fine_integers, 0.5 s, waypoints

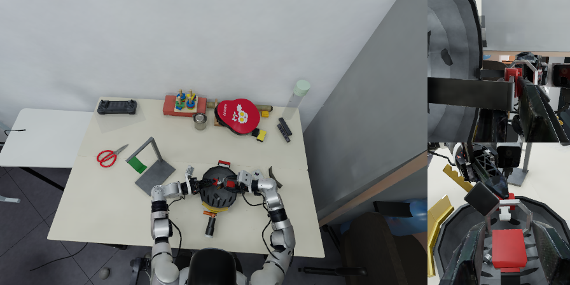R 367 -33 163, 13 92 -36, 99 -15 -1, 43. L 371 30 149, 34 -94 -7, 0 -7 100, 11. Camera 46 19 1061, 49 2 -87, 7 -100 2
36719,-3260,16271,-16052,-13754,-10913,4312,37095,2971,14907,16231,2707,2848,1052

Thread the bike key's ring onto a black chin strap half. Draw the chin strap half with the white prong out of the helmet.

36181,-6154,15875,-16759,-14412,-10225,3202,37098,2970,14906,16232,2708,2848,24
